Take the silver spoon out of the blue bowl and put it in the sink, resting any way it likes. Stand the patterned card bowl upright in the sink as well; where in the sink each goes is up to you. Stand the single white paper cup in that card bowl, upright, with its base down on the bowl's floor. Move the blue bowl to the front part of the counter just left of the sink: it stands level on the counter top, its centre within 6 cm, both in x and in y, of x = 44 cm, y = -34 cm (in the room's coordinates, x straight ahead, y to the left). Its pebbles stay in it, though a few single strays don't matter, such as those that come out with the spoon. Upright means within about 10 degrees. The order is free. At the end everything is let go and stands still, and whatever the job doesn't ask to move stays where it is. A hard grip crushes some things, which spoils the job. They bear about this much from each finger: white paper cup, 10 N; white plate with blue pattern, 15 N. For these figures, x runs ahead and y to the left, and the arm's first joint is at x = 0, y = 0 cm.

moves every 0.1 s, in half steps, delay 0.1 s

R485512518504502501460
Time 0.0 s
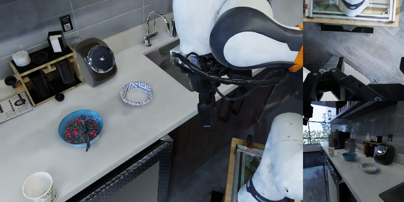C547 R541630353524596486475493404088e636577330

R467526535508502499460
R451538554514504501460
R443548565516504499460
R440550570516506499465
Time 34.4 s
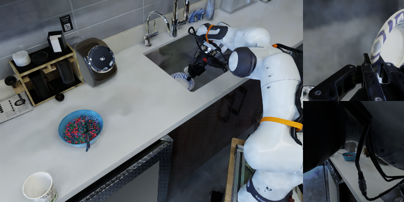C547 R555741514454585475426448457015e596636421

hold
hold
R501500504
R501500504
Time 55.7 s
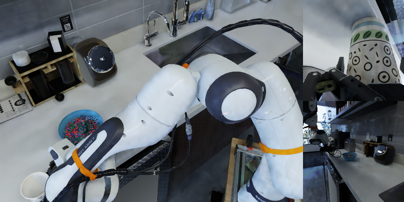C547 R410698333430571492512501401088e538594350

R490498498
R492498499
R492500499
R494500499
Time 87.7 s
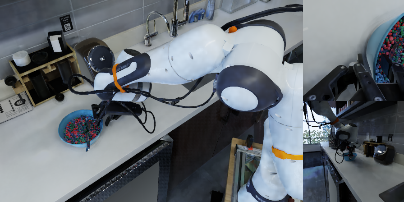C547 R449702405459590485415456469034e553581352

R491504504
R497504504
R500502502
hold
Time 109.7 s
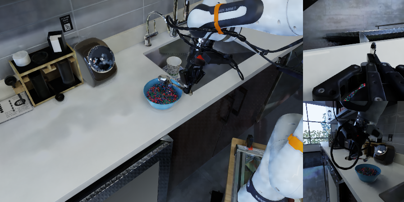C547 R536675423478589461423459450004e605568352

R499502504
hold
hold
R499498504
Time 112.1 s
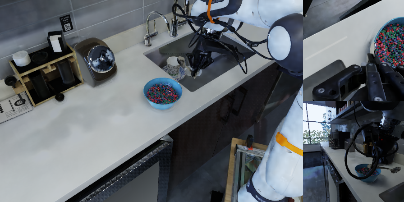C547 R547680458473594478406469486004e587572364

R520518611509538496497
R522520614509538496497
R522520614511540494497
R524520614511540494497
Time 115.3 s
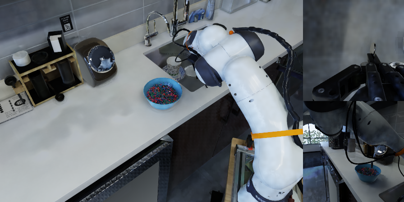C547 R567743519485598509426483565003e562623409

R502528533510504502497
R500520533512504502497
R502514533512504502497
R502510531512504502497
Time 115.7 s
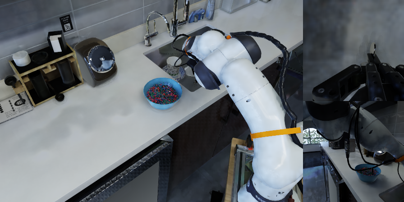C547 R567749520485598509426483565003e562627411

R503504529510504502497
R503502529510502500497
R503504527510502500497
R504508525510504502497
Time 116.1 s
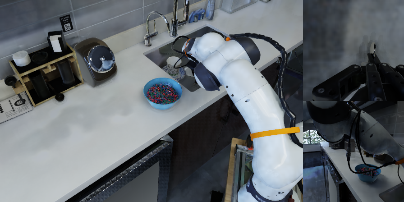C547 R567751521485598509426483565003e562629411

R504512523510504502497
R504508521510504502497
R504504521508502501497
R504500521508502501540
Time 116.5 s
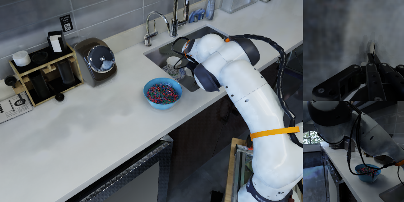C547 R567753521485598510427482566003e563631412

R504496521508502501540
R505494519508502501537
R502490521510502502528
R503488519508502501519
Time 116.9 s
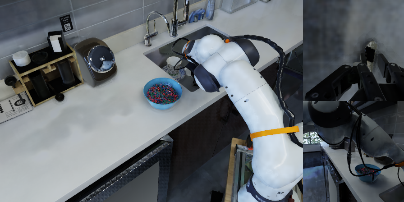C547 R567753522485598511427481566034e563631412

R502490513506500501511
R501494506
R500496502
hold
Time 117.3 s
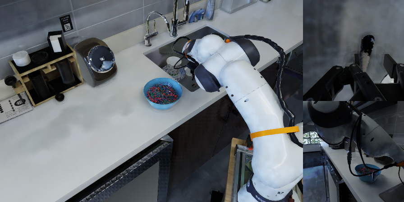C547 R568753524485598514427479566044e563631412

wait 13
R501500496
hold
hold
hold
hold
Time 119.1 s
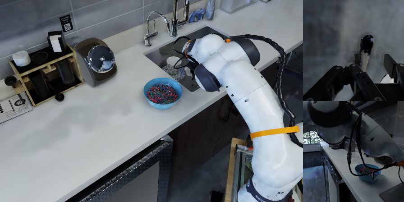C547 R567752523484598514427479565044e563630412

hold
R500478500
R500456500
R500418498
R501390494
R504368489
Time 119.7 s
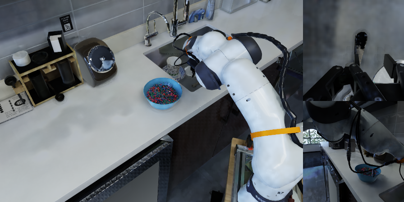C547 R567744525483597516428477565044e563625410

R503360482495500495500
R501360474495502495540
R498364467493504495540
R492370456493504495540
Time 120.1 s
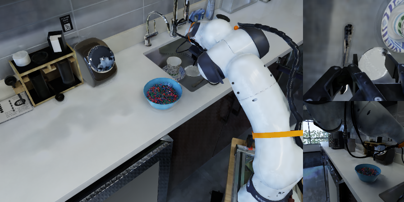C547 R566722525482597516427476564057e563614405

R489372451493504495532
R489392451493504495523
R490410453493504495514
R498444465493506495505
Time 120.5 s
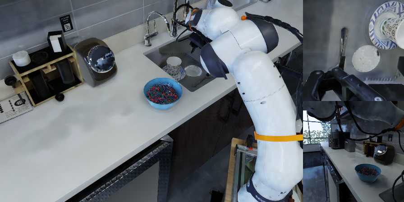C547 R563705521482597516426476563089e563603399

R505472474495506495500e504476480
R511492484495506495500e501488492
R510500490495504493500
R507500495497504493500
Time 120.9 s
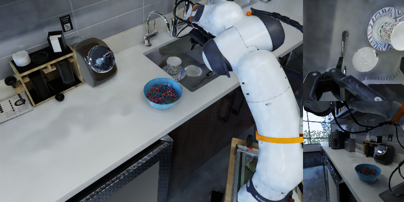C547 R563701518482597515427477564089e564599396

R505498497497504493500
R502496498497504495500
R500496500
R500496502
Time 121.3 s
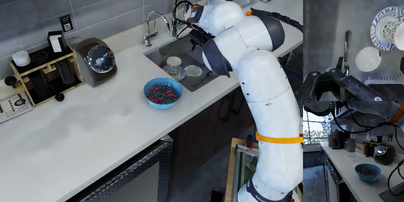C547 R564702517485598514427479565089e563599395

R502496502
R502496502
R502496502
R502498502
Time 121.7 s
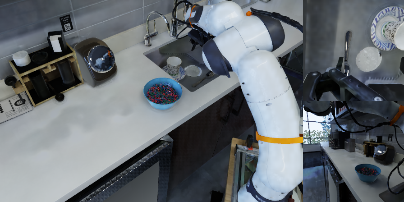C547 R564701517485598514427480566089e563599395

hold
hold
hold
R500504502
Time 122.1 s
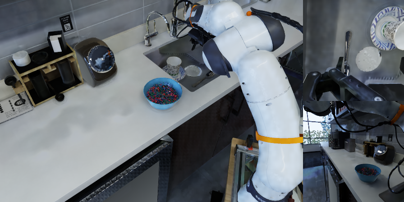C547 R564701517485598513427480566089e563599395

R502504502
R502504502
R502504502
R502504502
R502504502
R502502502
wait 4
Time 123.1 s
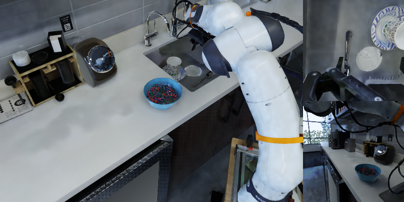C547 R564701518485598513427480566089e563600396

hold
hold
hold
hold
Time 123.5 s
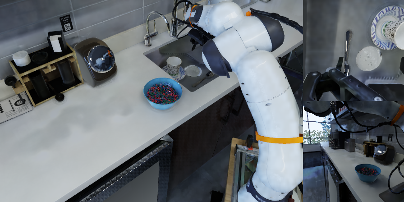C547 R564701518485598513427480566089e563600396

hold
hold
hold
hold
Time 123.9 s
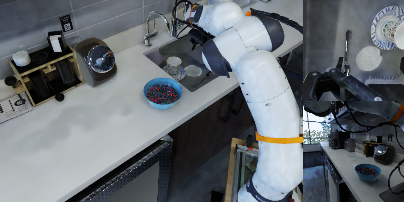C547 R564701518485598513427480566089e563600396

hold
hold
hold
hold
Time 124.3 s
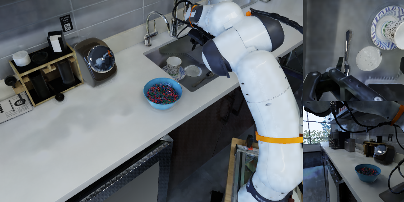C547 R564701518485598513427480566089e563600396

done
